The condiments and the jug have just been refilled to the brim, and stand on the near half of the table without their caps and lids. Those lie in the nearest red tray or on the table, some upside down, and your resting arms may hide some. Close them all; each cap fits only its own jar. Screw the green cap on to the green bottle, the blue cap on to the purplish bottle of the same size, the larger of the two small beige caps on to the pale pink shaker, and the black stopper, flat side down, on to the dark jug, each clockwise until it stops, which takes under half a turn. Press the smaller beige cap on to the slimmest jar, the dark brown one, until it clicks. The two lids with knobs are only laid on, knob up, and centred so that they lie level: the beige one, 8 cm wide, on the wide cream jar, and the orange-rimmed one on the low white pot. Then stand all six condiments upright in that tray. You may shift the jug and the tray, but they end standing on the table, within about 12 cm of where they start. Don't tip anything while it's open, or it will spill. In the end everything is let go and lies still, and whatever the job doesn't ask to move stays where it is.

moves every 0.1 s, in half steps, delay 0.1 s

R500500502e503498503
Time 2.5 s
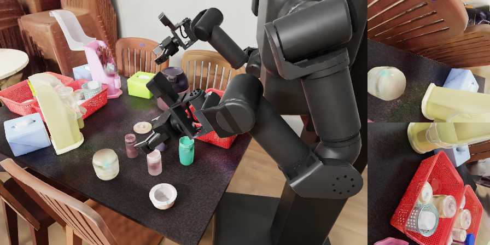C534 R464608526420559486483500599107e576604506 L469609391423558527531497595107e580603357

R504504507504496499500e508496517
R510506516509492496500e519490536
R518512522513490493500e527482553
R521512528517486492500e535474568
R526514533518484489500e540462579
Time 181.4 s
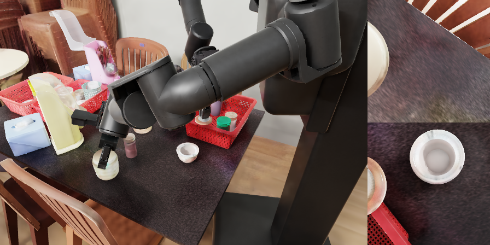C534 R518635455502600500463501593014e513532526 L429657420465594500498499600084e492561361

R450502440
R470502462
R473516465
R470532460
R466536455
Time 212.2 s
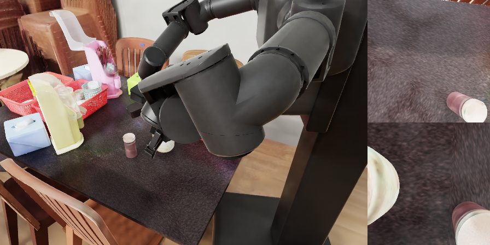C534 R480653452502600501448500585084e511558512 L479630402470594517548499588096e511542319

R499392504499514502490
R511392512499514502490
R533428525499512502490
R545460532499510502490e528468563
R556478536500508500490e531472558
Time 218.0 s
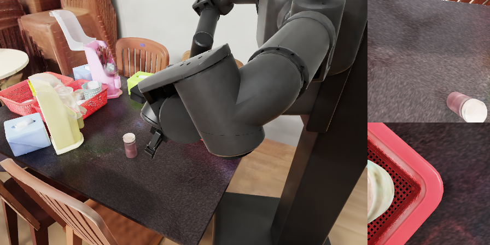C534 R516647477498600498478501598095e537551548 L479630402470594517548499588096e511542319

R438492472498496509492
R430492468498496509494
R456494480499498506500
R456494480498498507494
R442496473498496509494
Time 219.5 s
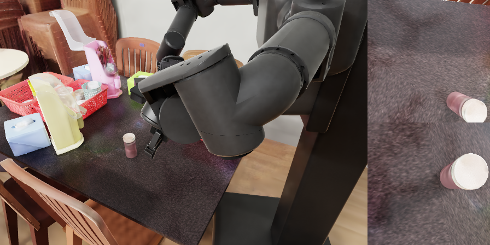C534 R475643457479598492468501595072e517548529 L479630402470594517548499588096e511542319

R456494480498498507494
R442494475498496507494
R435492471498496509500
R454492480499498506500
R466496486499498504494
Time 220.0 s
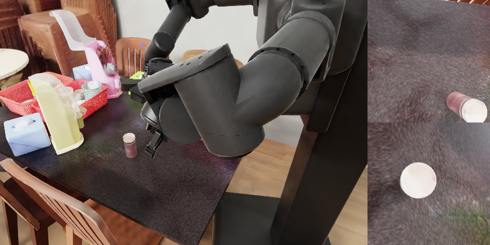C534 R463642452474596490466501594067e512547522 L479630402470594517548499588096e511542319

R465496484499498504494
R465494484499498506500
R472494486
R479496491499498502500
R482496492
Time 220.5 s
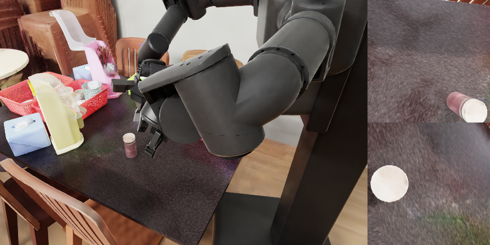C534 R456641448472595488464501593061e510547517 L479630402470594517548499588096e511542319

R484496494499498502500
R486496493
R486498495
R486498493501500504500
R486496495
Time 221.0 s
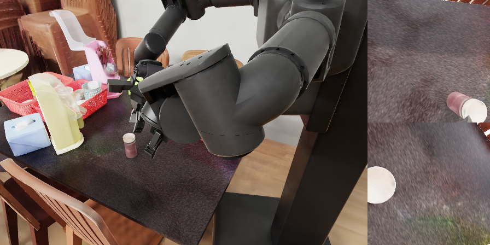C534 R453641447470595488463501593061e509547515 L479630402470594517548499588096e511542319

R493498496
hold
hold
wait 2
R491514496
R486528493
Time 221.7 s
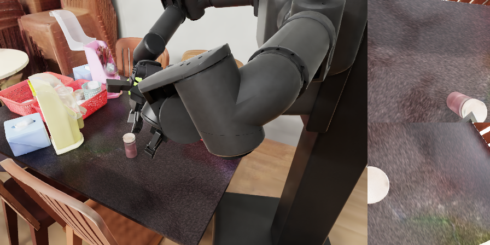C534 R451641446469594487463500593061e508547513 L479630402470594517548499588096e511542319

R489534497
R496524499500498498500
R496520499
R496520499
R498520500
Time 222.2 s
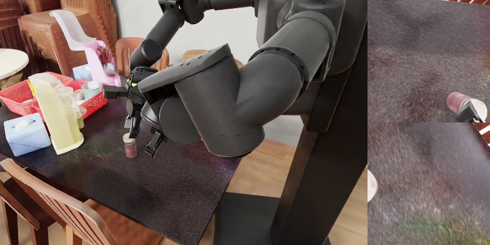C534 R449647445470594487462501593061e507550510 L479630402470594517548499588096e511542319

R498516500
R496514501
R498514499
R498516500e505518497
R500512500e506518499
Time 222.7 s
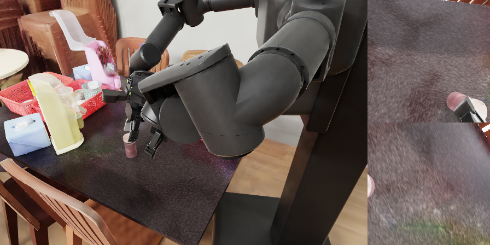C534 R447650445469594487462500592061e507552508 L479630402470594517548499588096e511542319

R502508500500502500469
R499504502500502500469
R500502502500500500479
R500502500500500500487
R502502500500500500487
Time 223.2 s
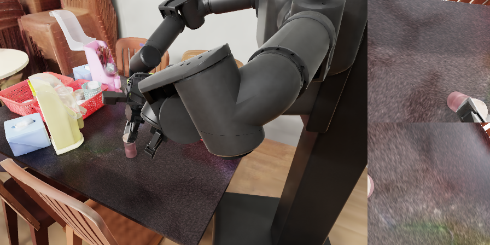C534 R447651445469594487463501593044e508552508 L479630402470594517548499588096e511542319

R502502500500500500487
R502472501
R502444501
R496406501
R497388503499496502490
R516412517499494502490
R536442530
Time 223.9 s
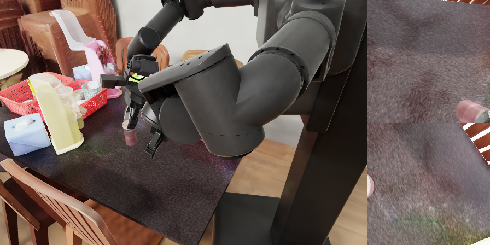C534 R449631446469594486461501592044e508545515 L479630402470594517548499588096e511542319

R552462537500496500490
R529474520
R532484523
R549488533
R558490544500498500490
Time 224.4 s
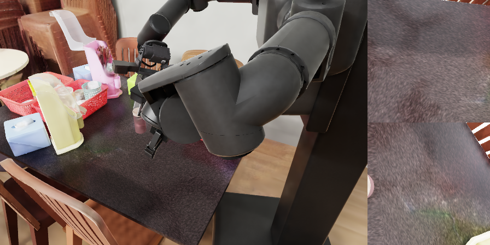C534 R461626454470594486459500591044e514541528 L479630402470594517548499588096e511542319

R540494527
R540492529500498500490
R550488535
R556490544500498500490
R538494528
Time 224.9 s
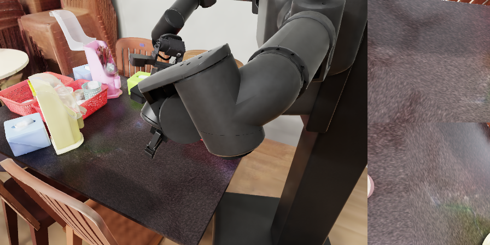C534 R474624463470594485457501590044e524540539 L479630402470594517548499588096e511542319

R540494529500498500490e532484531
R552490537e542482539
R560490545500496500490
R540492529
R540492527
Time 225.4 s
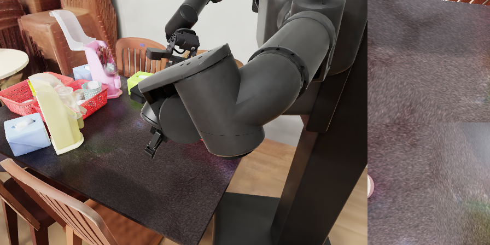C534 R485623471471594484455501589044e535537549 L479630402470594517548499588096e511542319

R550490535
R560492543502498500490
R540494529
R540492527500498500490
R552490535
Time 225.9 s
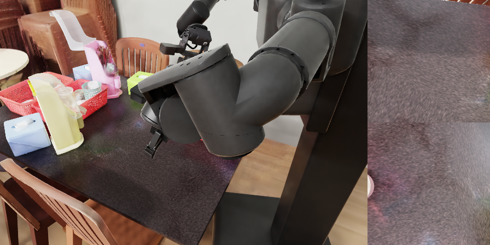C534 R497621479471594484453500588044e548536555 L479630402470594517548499588096e511542319

R561490541500498500490
R542492527
R540492527500498500490
R550490535
R560490543500498500490
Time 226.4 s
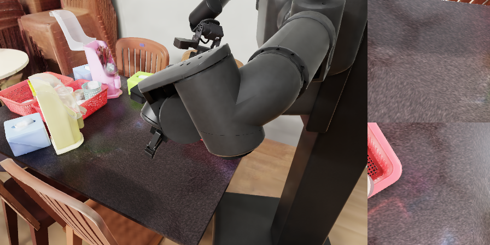C534 R510619488471594484451500587044e565535560 L479630402470594517548499588096e511542319

R540492527
R540500527498498500490
R550506535
R557508540
R541504525500500498490
